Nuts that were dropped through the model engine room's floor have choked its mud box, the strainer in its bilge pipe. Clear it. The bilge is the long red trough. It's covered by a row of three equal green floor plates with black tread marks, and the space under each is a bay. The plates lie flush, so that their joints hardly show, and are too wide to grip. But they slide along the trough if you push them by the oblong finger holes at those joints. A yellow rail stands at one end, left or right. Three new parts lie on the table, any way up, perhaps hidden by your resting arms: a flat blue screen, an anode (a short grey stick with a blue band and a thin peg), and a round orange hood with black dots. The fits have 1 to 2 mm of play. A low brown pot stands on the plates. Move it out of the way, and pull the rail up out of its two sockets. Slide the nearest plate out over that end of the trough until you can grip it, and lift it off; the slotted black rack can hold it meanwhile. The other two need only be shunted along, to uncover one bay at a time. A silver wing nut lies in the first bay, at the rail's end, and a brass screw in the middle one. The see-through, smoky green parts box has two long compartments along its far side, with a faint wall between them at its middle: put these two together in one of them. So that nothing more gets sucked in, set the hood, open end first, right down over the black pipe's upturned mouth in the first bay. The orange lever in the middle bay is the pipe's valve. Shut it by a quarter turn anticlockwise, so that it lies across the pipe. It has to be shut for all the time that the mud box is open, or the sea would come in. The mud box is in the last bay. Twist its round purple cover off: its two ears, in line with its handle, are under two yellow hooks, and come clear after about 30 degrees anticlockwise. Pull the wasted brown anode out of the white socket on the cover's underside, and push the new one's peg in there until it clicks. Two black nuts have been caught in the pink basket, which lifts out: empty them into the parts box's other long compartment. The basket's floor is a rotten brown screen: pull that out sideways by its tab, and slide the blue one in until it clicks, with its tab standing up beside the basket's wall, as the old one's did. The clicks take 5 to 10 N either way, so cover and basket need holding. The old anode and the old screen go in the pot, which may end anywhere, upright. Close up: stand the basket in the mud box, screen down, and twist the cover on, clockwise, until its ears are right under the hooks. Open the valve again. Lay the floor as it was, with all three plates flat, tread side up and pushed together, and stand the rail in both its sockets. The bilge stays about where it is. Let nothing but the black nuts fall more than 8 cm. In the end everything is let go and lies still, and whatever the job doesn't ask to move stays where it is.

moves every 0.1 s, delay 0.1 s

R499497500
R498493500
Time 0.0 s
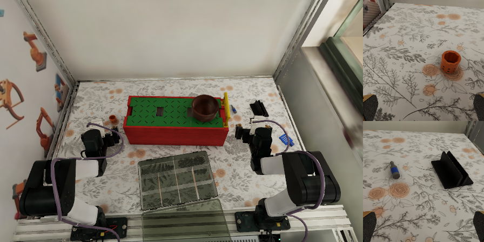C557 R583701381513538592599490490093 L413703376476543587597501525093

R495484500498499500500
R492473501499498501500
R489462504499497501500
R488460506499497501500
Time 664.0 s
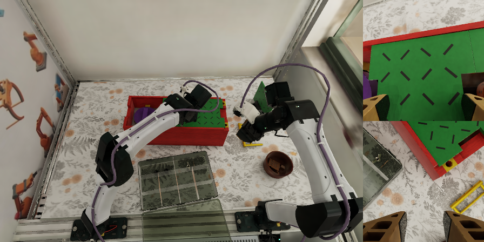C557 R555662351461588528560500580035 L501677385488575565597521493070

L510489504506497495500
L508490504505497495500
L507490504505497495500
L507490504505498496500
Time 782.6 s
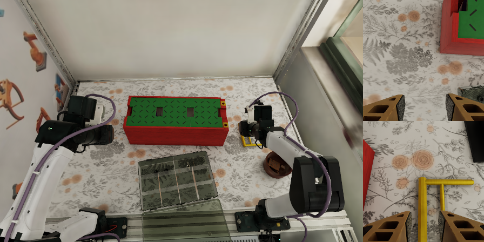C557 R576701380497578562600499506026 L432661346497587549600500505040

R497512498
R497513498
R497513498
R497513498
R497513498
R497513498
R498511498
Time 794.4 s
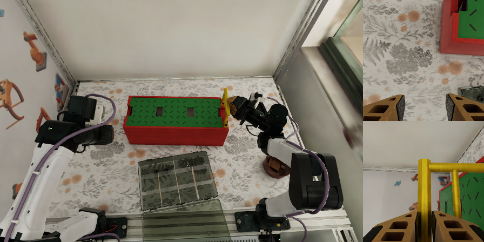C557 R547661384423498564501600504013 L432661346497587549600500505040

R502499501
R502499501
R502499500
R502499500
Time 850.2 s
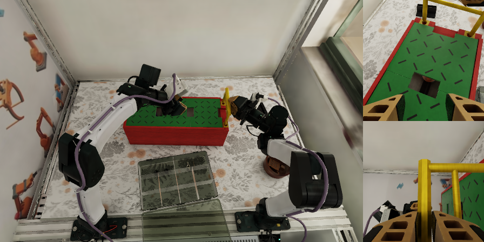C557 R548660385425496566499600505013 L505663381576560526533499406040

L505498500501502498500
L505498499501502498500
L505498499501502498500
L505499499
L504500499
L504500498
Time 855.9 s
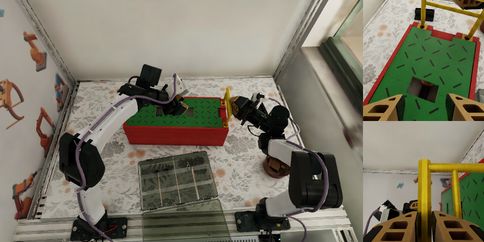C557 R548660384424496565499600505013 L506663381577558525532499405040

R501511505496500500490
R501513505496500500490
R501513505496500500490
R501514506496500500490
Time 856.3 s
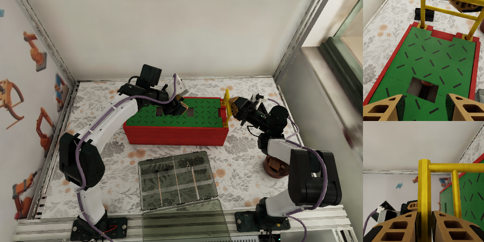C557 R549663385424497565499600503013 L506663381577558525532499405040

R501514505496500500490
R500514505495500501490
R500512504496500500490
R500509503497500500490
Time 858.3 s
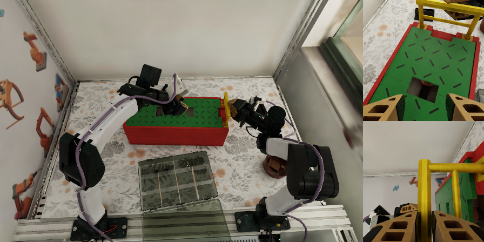C557 R549668387424501565499600498013 L506663381577558525532499405040

R501502502
R501503502
R501503502
R501502502498500500515
R501502502498500500515
R501502502498500500513
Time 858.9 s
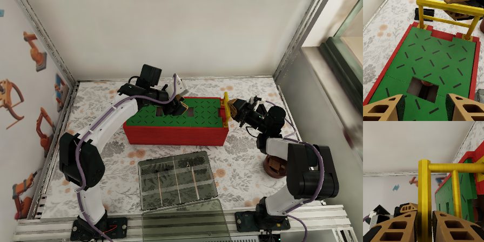C557 R549668387424500565499600498026 L506663381577558525532499405040

R500502502
R501502502
R501502502
R501502502
R500502502
R500502502
R500503502
R500503501
R500503501
R500503501
R500503501
R500503501
R500503501
R500503501
R503503499 L500496500
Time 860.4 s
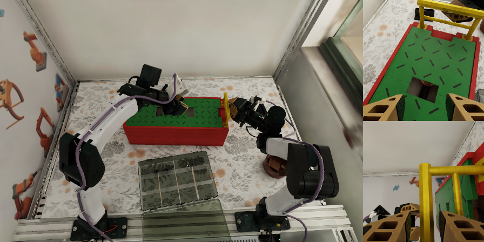C557 R549668387424500565499600498027 L506663381577558525532499405040

R506503496 L500492500
R514502488 L497486499499499501500
R519501480 L494480498499498501500
R519501474500501498523 L484479494497493502500
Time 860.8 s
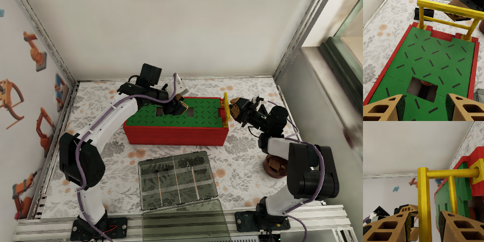C557 R554669386425501567498600496027 L506660381577558525532499405040

R516498470500501497523 L474483490495488504500
R509495473501502494511 L461486485493482506500
R506497478501503491500 L453485479493479506500
R502503483499503492500 L458485483495481505500
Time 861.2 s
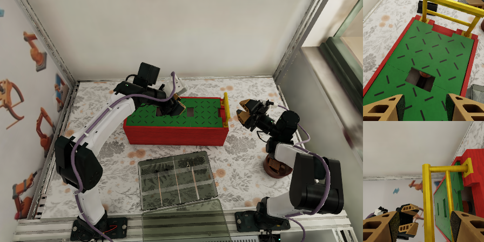C557 R559665380428503569502600499049 L500660377571564528542494409040

R502507486498504490500 L456489486495479505500
R504509487496507489500 L454496486494478506500
R503509489497506491500 L462499488494482505500
R505506491498507489500 L459496487495481505500
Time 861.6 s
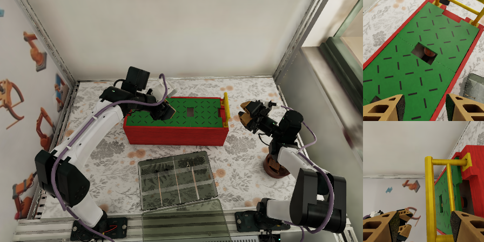C557 R559665377429508570510600498049 L491659373563569535555491417040

R505507492497508487500 L456494486495479505500
R505505493497507488500 L459496485496481504500
R505499494499507487500 L456495484496479505500
R505497494499506486500 L453496483496478505500
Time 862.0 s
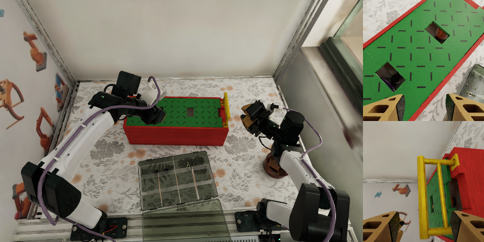C557 R561666375435516574519598495049 L482659369554574541568490428040

R504499495499505487500 L458497485496480505500
R503498493499504485500 L455498484496479505500
R502498491498504483500 L453498482495477505500
R501498491499503485500 L458500483496480505500
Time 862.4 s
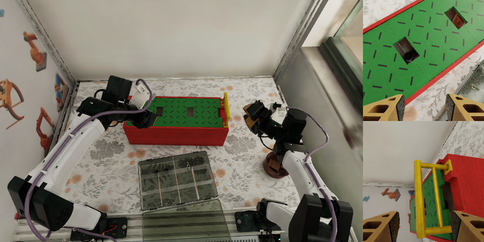C557 R563665374442526577532595492049 L470660364542578546581489443040

R502497490498503483500 L456499482496479505500
R503499489497503480500 L453500481496477506500
R502499491497502483500 L461500484497481505500
R503498489497501481500 L458499482497480505500
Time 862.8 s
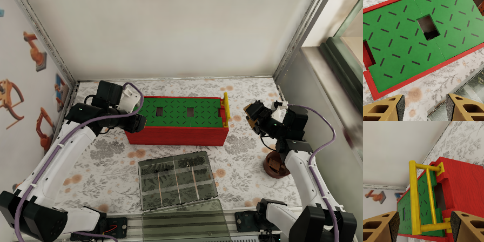C557 R564664372447535577543589490049 L461660360532581548590490457040

R504500488496501479500 L455500480497479506500
R503499488497500481500 L458501482497481505500
R503498487496499479500 L456500480497479506500
R504499486495498477500 L453501479497477506500
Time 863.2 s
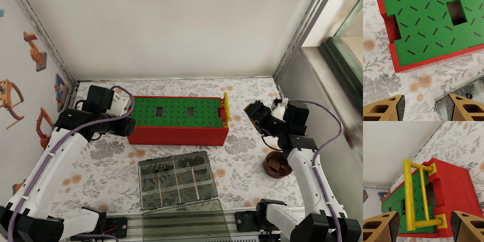C557 R566663371454545576557581487049 L451660356521584550596493473040

R503498487496498480500 L458502480498480506500
R504501487495497478500 L459501479498481506500
R506505486493497478500 L462501481498482506500
R504504488494497482500 L468500484499485505500
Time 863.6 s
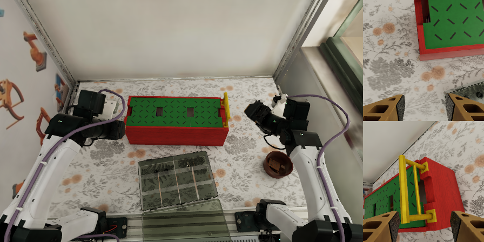C557 R566660369461555574572568486049 L441661351509586550599496489040

R505504488493496480500 L472501485499487505500
R506505487491495477500 L476500486499489504500
R506503486490493474500 L480499488500491504500
R507502485490492472500 L484499490500493503500
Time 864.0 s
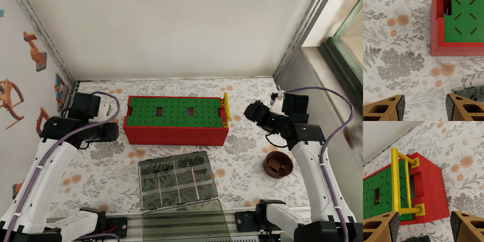C557 R567659367468565569583554487049 L436662349502587549600498499040

R508504483488491472500 L487498491501495503500
R509505482488491472500 L488498491501496502500
R509507484490494479500 L489498492501496502500
R509507483490493479500 L489498492501496502500
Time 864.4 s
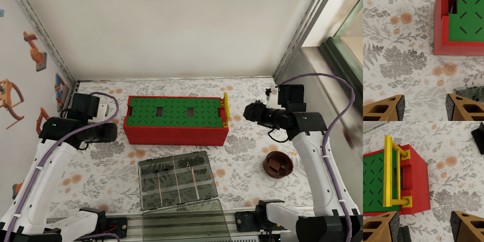C557 R568657365480577561595530493049 L435662348501587549600498501040

R509505484489492479500 L490498492501496502500
R508502486490491478500 L490498492501496502500
R508501485490490478500 L490498492501496502500
R508503484491492481500 L490497492501496502500
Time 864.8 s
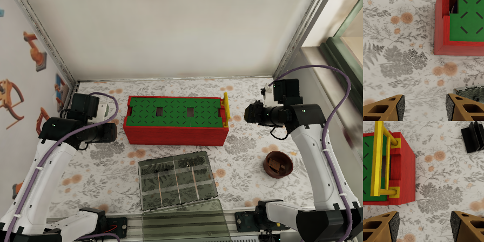C557 R569657363488583555599515499049 L435662348501587549600498501040

R507503486492494484500 L490497492501496503500
R507504488494497489500 L491498494501497502500
R505504491495498492500 L493499495500497502500
R504503492497499494500 L493499496
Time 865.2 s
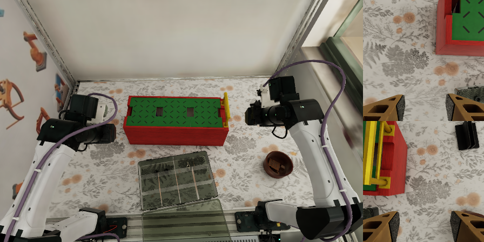C557 R571657361496587550600503504049 L434662348500587549600499502040

R503502494498499495500 L493499496
R502501494498499496500 L494499496
R502501494498499497500 L494499496
R502501494498499497500 L494499496
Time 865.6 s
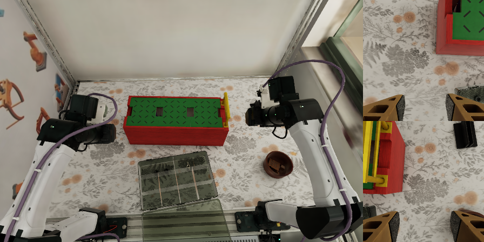C557 R571657361496587549600502504049 L434662347500587549600499503040

R502501495498499497500 L494499496
R502501495498499497500 L494499496
R502501495499499497500 L495499496
R502501495499500497500 L496499497
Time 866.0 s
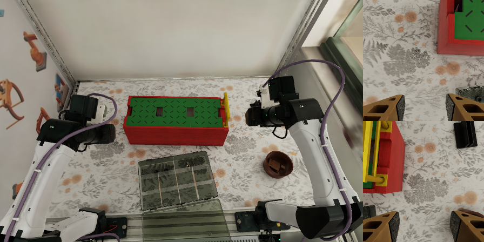C557 R571657361496587549600501505049 L433661347498587549600500504040

R502501495499500497500 L497500498
R502501495499500497500 L498500499
R502501495499500497500
R502501495499500497500
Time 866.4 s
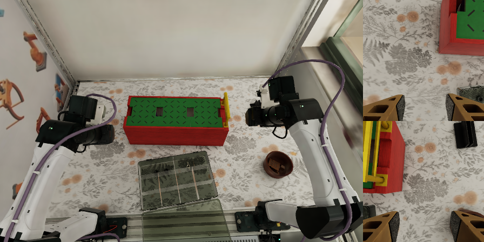C557 R571657361497587549600501505049 L433661346498587549600500504040

R501501495
R501501495
R501501496
R501500496
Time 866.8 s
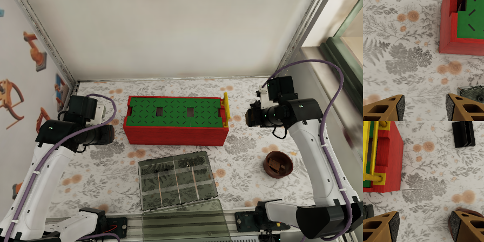C557 R571657360498587549600499505049 L432661346497587549600500505040

R501500497
R500500497
R500500497
R500500497
R500500497
R500500497
R500500497
R500500497
R500500498
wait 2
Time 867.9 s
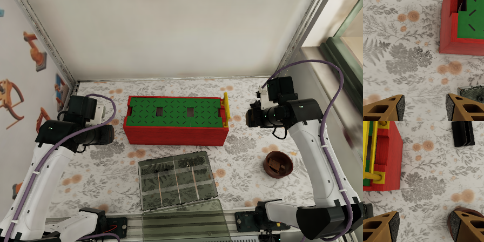C557 R571657360499587549600499505049 L432661346497587549600500505040

hold
hold
hold
hold
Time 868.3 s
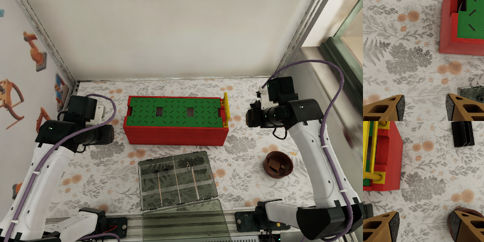C557 R571657360499587549600499505049 L432661346497587549600500505040

done
